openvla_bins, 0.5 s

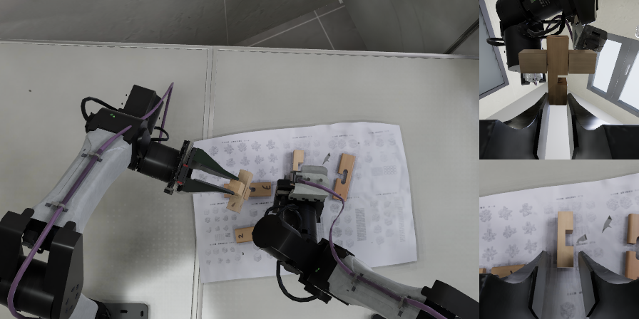R 108 40 1001, 5 -82 57, 100 7 1, 36. L -19 40 839, 92 35 15, 33 -93 16, 19. Camera 1028, 0 -17 -99

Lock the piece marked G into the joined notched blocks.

128 128 128 128 127 127 106 128 128 128 128 128 128 0
